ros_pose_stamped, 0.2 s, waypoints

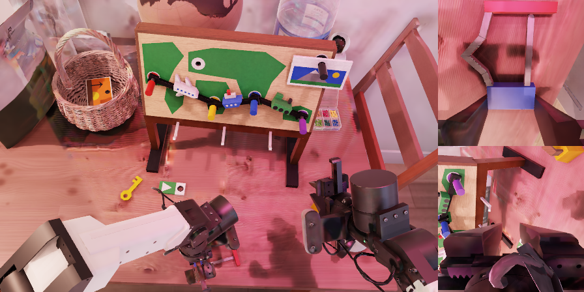R 290 -201 215, 68 26 -68, -67 -15 -73, 23. L 210 28 13, -1 -3 -100, -96 -27 1, 48. Camera 0 4 849, 52 -3 -85, -1 -100 3
right_pose: {position: {x: 0.2904, y: -0.2006, z: 0.2147}, orientation: {x: -0.729, y: 0.557, z: -0.210, w: 0.339}}
right_gripper: {position: 0.0231}
left_pose: {position: {x: 0.2105, y: 0.0278, z: 0.0126}, orientation: {x: 0.798, y: -0.603, z: 0.005, w: 0.012}}
left_gripper: {position: 0.0479}

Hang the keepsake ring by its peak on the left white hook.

right_pose: {position: {x: 0.2903, y: -0.2007, z: 0.2147}, orientation: {x: -0.729, y: 0.557, z: -0.209, w: 0.339}}
right_gripper: {position: 0.0247}
left_pose: {position: {x: 0.2105, y: 0.0278, z: 0.0126}, orientation: {x: 0.798, y: -0.603, z: 0.006, w: 0.012}}
left_gripper: {position: 0.0054}
